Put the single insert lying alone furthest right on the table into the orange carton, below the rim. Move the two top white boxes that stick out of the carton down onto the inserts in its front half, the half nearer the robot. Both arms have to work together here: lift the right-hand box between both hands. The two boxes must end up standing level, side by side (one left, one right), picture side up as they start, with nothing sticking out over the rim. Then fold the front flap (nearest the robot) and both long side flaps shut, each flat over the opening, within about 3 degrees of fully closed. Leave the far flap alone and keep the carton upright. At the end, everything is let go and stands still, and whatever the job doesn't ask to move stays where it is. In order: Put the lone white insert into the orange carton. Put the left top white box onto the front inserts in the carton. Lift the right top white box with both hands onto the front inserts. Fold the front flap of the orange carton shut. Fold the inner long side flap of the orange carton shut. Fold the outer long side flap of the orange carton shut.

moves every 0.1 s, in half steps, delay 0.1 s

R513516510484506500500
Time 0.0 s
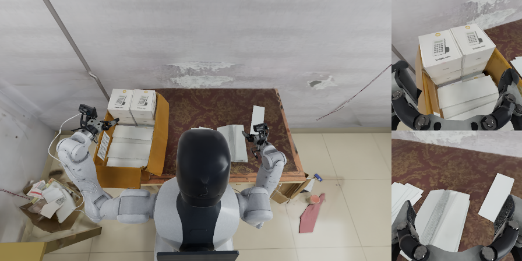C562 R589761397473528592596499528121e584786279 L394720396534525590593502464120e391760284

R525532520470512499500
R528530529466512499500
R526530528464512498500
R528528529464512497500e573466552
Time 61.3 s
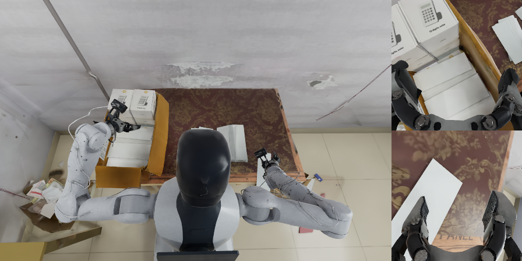C562 R625801365517559579573439531086e636706268 L423727389538562569586505449120e375730282

R497498467517478478494
R497500453516482474492
R491502442516482472495
R484508431512488477492
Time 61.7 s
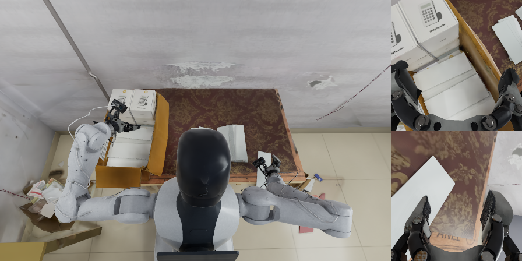C562 R623799358514543589555422529077e636704267 L423727389538562569586505449120e375730282

R481510424509494481494
R478510422509498481500
R484508449504500488500
R487500455508502489495e479536414
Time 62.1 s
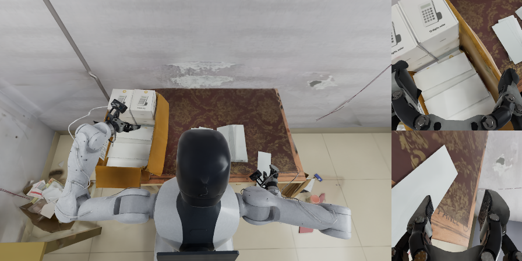C562 R620800344516536592543414527072e634707262 L423727389538562569586505449120e375730282

R482496445513498484495
R486500431513502482500
R493502454508502489500e462528419
R493502452508502489494e455526422
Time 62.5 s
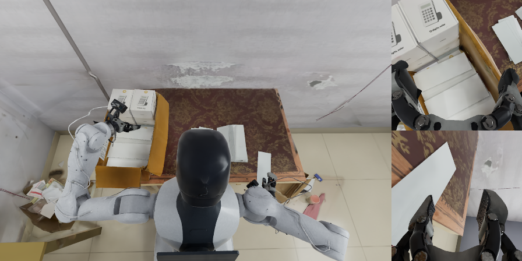C562 R616800333518528594532408521067e628713245 L423727389538562569586505449120e375730282

R486496443513500484494
R485504425511502481500
R491504452508502487500e431522423
R495516455508502487500e418536427
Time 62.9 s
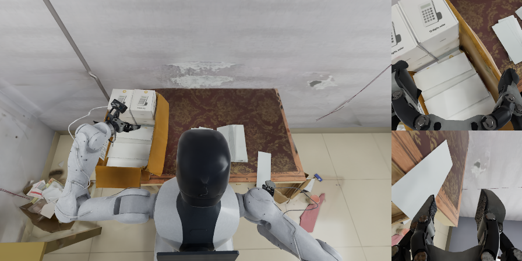C562 R613800322520518596521403514061e615719230 L423727389538562569586505449120e375730282

R488520446513500480500
R493528440511502481500
R497538465510504485500e382572450
R504544484510504487500e395582474
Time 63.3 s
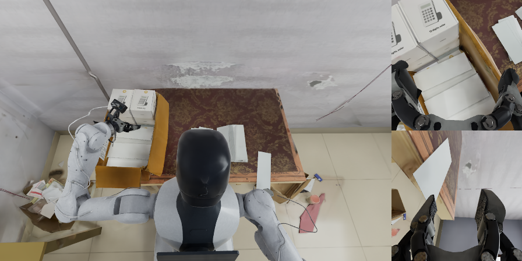C562 R610804313519508598508401506061e596729218 L423727389538562569586505449120e375730282

R505544493508504489500
R507526497505504493500
R504520499505502495500e453538501
R504520499505500495500e451540505
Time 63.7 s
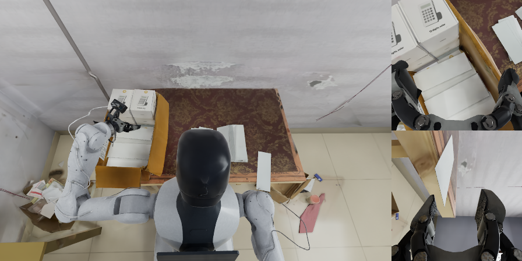C562 R610811312519502598503400502061e583740215 L423727389538562569586505449120e375730282

R509522497
R506518499503502496500
R502514500e462530508
R504514499503502496500
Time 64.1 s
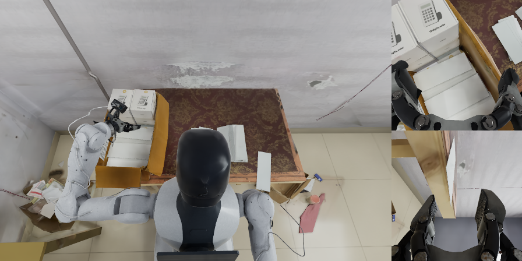C562 R610815312519500598501400500061e576746217 L423727389538562569586505449120e375730282

R507514497
R504516499503502496500e466528511
R502508500e458524510
R506502501
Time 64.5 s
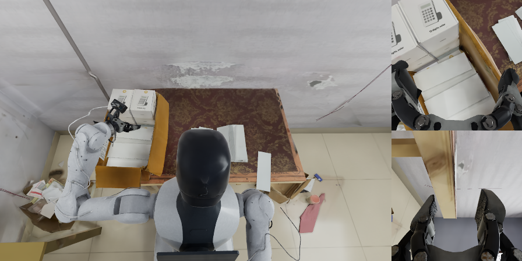C562 R610817311520498598498400498061e571751218 L423727389538562569586505449120e375730282

R504500499
hold
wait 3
R508500526
R511498544
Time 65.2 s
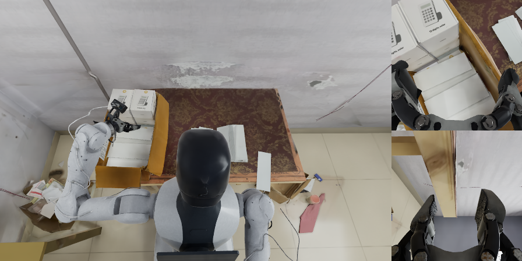C562 R611818312521499598499400499061e568753219 L423727389538562569586505449120e375730282

R508494540
R507496531502498500494e471526516
R507498531500498500494e465528519
R510494530
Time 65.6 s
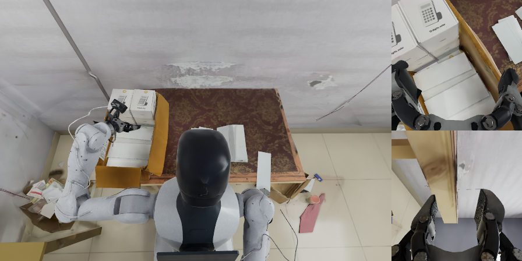C562 R613818320520499598499400499056e566757221 L423727389538562569586505449120e375730282

R506496525
R504500515
R502498512500500500489e480514511
R504500515500500500489e476516512
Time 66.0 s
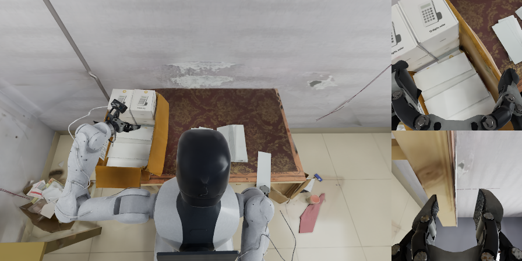C562 R614818323520499598499400499052e564760224 L423727389538562569586505449120e375730282

R504498517502502498493
R504498517
R502500512
R501500506498500500460
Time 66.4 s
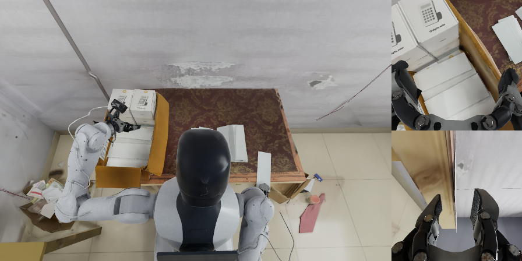C562 R614817326521498598499400498045e561762226 L423727389538562569586505449120e375730282

R499500504498498500460
R500500500500498500470
R500500500500500500489e491504503
Re491504503
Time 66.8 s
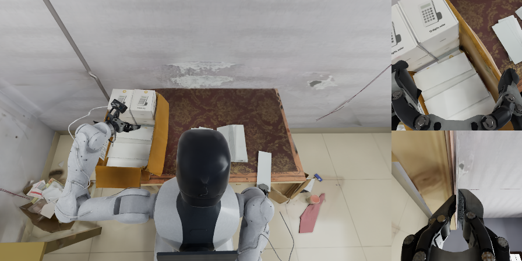C562 R614817327521498598499400498002e561762226 L423727389538562569586505449120e375730282

hold
hold
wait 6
R500472500 L523502506493494493495
R500444500 L545506509486490486495
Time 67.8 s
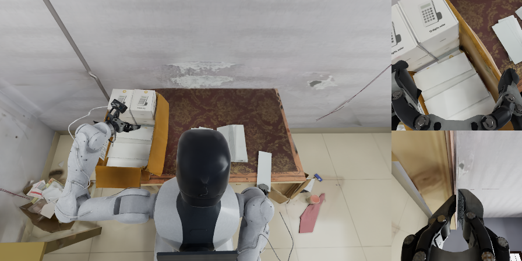C562 R614815327521498598499400498002e560761225 L424726390538562569587501451119e375726282

R502428498 L555510510482490487491
R502426498 L555510510482488487494
R504428513500498502500 L545510509483488489491
R506432525501496504500e524468477 L539512508485490492494
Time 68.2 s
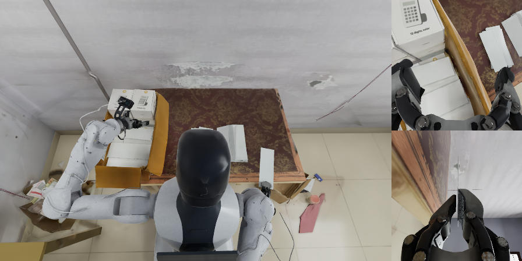C562 R614801328520499598500400499002e559755221 L436727392541565564589484458109e374708283

R504444525e527474482 L525512508487492494500
R501454535501494506500 L525516506487492494494
R505454545500494510500 L531510509489492492494
R508444554503494507500 L535508507489492492500
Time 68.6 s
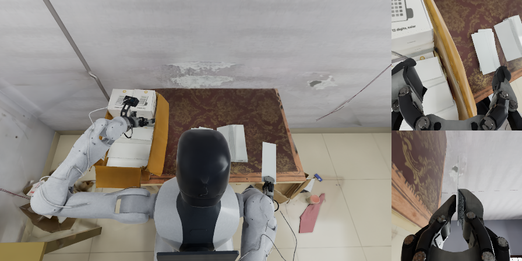C562 R616791336517499598505400498002e564752219 L443729394542568560590475465101e377689284

R504446555503494507500 L535508509487492490494
R499448559503492509500 L535506509487492490495
R499448559503492509500 L533506511489492492500
R491452559503492509500 L535506509489492492494
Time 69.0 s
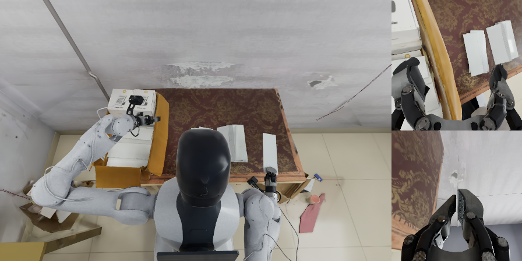C562 R617781347513499599511401498002e571754220 L450730395544570557590465473096e380681290

R481458560502490510500e554512514 L535506509487492490494
R476460561502488510500e560512517 L537506510489492490500
R464468561500486512500 L537508510489492490494
R458472560502486512500 L537508508487492490495
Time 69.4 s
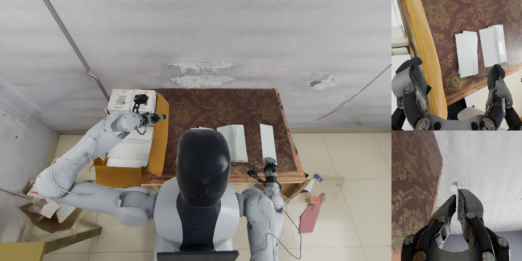C562 R613774359506500600519402499002e580757224 L458731397546571553588456482089e384676296

R454474560502486512500 L537508508489492490500
R454476560500486514500 L539508508489492490494
R452474559500486514500e549522538 L542512504487492490494
R453476557502486512500e550520542 L542512504489492490500
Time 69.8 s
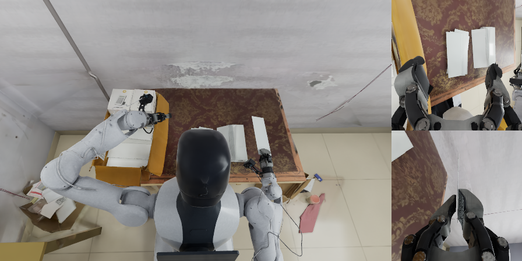C562 R604770371497501600529404501002e587762230 L466733398549572550585448492082e388674301

R469486534501490508500 L526508504495496495500
R465490529499490508500 L526508502493496495494
R452490539498488512500 L538510502489492490494
R440480547500484514500 L546514501489492490500
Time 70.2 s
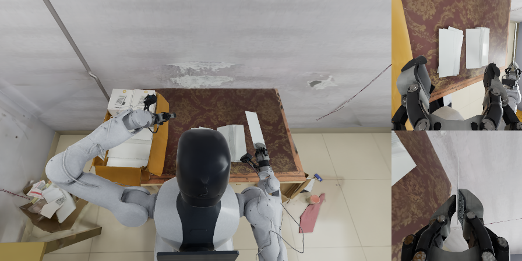C562 R596767378489501599535407505002e594766237 L473735398551572548582442500076e391672306

R435484539500482514500 L549518499489494490494
R431488530498484512500e529510535 L549518497489494490494
R427494525496484514500e529508535 L549518497489492490500
R422494518496482512500 L551520498489492490494
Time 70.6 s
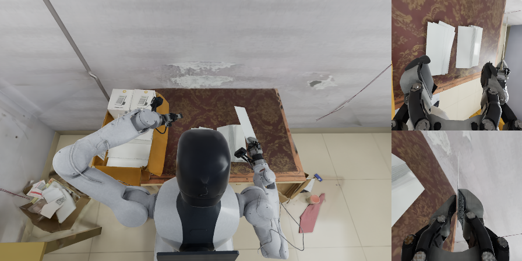C562 R583765385478501597543410511002e598769244 L483739398554571545576436509070e395672312

R424498511496484512500 L551522496489494490495
R422498508496484512500 L550522493489494492500
R422498508496484512500 L550520493489494490494
R422498506496482512500e516508531 L551520496489494490494
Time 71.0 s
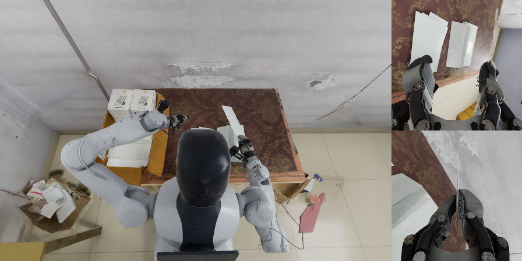C562 R568765387467501594548414518002e600772249 L493743397557571542571432518064e399672319

R422500506496482512500e517506531 L551520496489494490500
R453500503499490506500 L531510497495496495500
R453502503497492508500 L531512497495496495494
R438502507497488510500 L543516496493494491494
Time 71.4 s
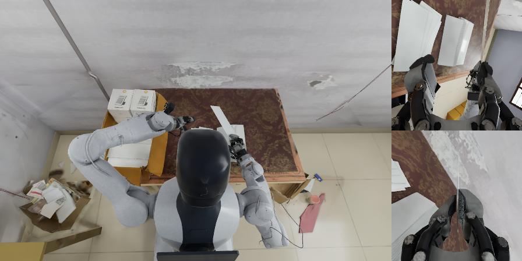C562 R556765388459501591551418524002e601774254 L500746396558570541566430525058e404673324

R428500505496484512500 L548518493491494491500
R455500505497490508500 L531512497493496495500
R463502504497492506500 L526508500495498495495
R463502502497492506500 L524508500497496495495
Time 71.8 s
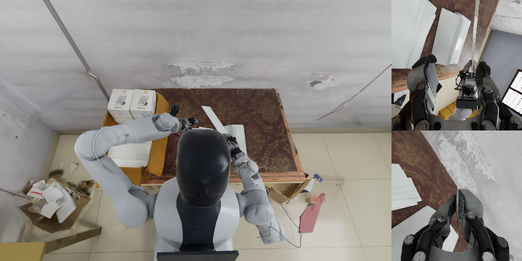C562 R546764389452500588554421530002e599776259 L507749395561569539562428531053e407674328

R463502502497494506500 L525510498497496495500
R469502501497494504500 L521508497
R476502500497494504500e506502515 L516506498496500497500
R482502501e506500513 L514502500
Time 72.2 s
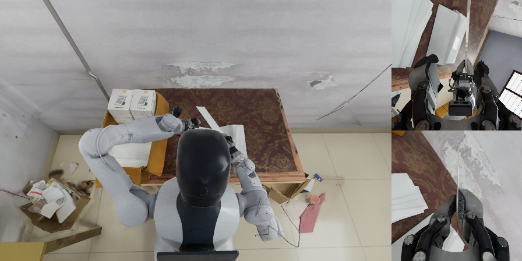C562 R540764390448500585555423533002e598778262 L511751395562569538560427534051e409675330

R484504502500496502500 L512502500498498498500
R482504501 L512504500498498498500
R484502502497498504500 L512504500498498498500
R484502502497496504500 L512502500498498498500
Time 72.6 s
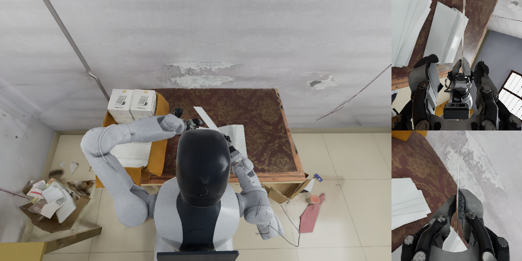C562 R537764390447499584555424534002e599778264 L513751394562569538558427536051e411676331

R490502500 L508500501
R496502499
R498504500
R498504500
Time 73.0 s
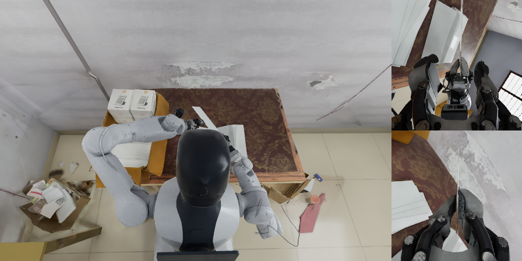C562 R535765390445499584555425536002e598779264 L514751395562568538558427537051e413676333

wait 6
L519518511500500500495
L533530521500500500495
L528530516
L522522516
L522520516
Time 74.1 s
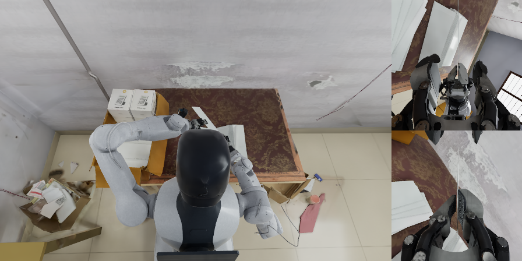C562 R535765390445499584555425536002e598779264 L520757398562568538558427537046e418679337

L520520513
L515516510
L511514508
L509512507
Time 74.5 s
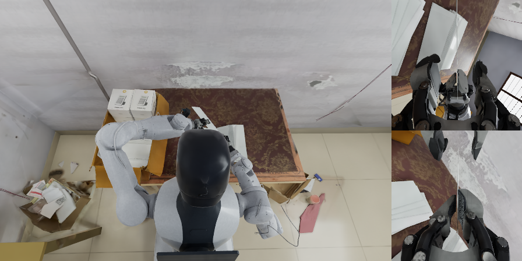C562 R535765390445499584555425536002e598779264 L523760400562568538557427537046e421681340

L509510505
L509510505
L509510505
L507508505
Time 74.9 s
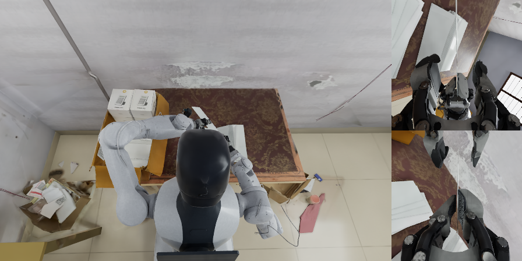C562 R535765390445499584555425536002e598779264 L525762402562568538558427537046e423682341

L504504503500500500460
L500502502500500500460
L500500500500500500467
L500500500500500500487
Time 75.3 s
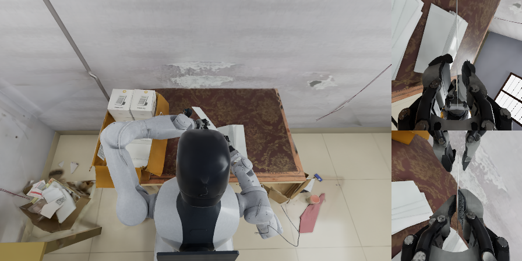C562 R535765390445499584556425536002e598779264 L525763402562568538557427537002e424682342

hold
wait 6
R500500500500500500540
R500500500500500500540
R500498500500502500540
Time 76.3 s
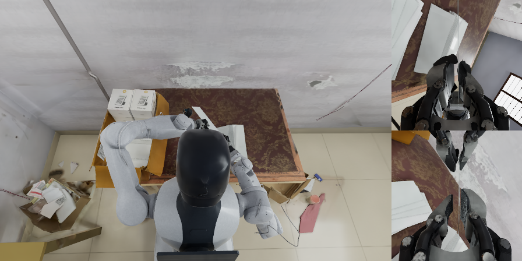C562 R535765390445500584555425536030e598779265 L525762402562568538557427537001e424683342

R500498500500502500530
R500498500502500500518
R500498500502500500508
hold
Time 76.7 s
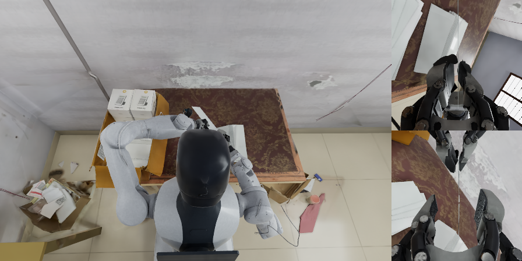C562 R535764390445499584555425536060e598779264 L525762402562568538557427537001e424683342

hold
hold
hold
R523500479
R545500460
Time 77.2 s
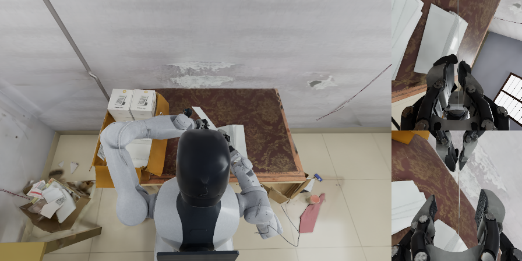C562 R536764389445499584556425535061e599778262 L525762402562568538557427537001e424682341

R539504472
R538494479491502503500 L481480489
R548482477485502508500 L461460476
R539484484491502505500 L469464481
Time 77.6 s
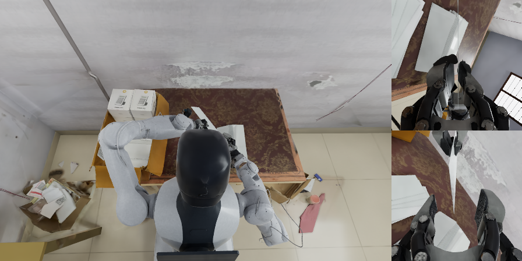C562 R545763383446502584558429540061e602774256 L522759400562568538557427537001e421681339

R526480502487504506500 L465468480502502502499
R518470515476504512500 L453466477501506506499
R518458517484504512500 L454466483501504506499
R511462518486504510500e506510537 L450472486504506511499
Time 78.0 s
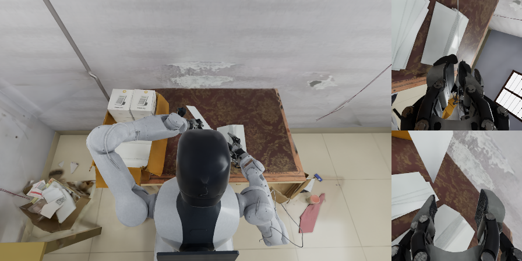C562 R549759384447510584564439547061e602774258 L514752396561570537560428535001e413676332

R509470518482504511500e509510546 L438476484506512515499
R505464519482502509500 L429472485507512517499
R504474513491502505500 L457482493504506511499
R498474512491502507488 L459482492504506511499
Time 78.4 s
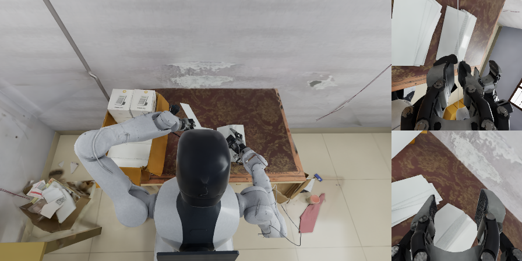C562 R550754387448517584569450552061e603776266 L503747394557574536569433527001e406671325

R492480515482502509488 L441480487505512517499
R487470518482502511492 L431472489507512519499
R492476513491502507500 L457482493504506511499
R484480512491502507485 L457484491504508511499
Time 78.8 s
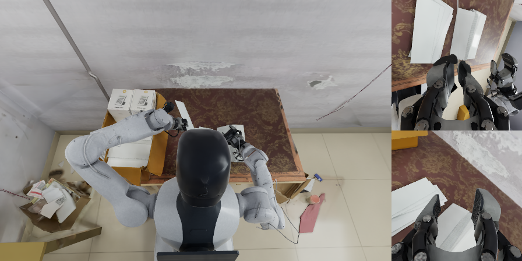C562 R549751389449523583573461556049e603778276 L493743391551578535578441519001e402669318

R476486514482502511485 L441482487505512517499
R469480517480502511491 L431472489507512519499
R480484513489502506500 L459482492504506511499
R476482512491500509483 L457484491502506510499
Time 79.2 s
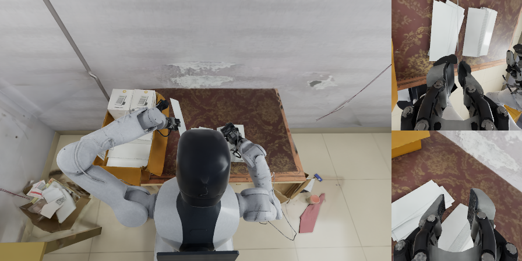C562 R544749392449530581576473558035e602779287 L483739389545582534585449510001e398667311

R470486514482502511483 L439484487503510519499
R463480517480502513489 L429474489507510519499
R476484512491500507500 L458482496504506511499
R476484512489500508483e507484548 L457488493504504513499
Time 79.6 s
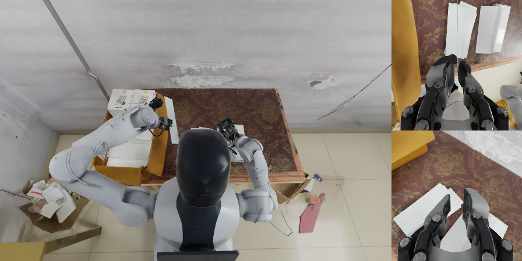C562 R539747394448536577579486560018e599778298 L472735387538586534591459502001e395666304

R469488516480502511483e507476560 L439490489505506521499
R465482519480502509493 L429484487505506523499
R478486513491502505500 L427488487505504523499
R491490505e522482514 L427492487504502525499
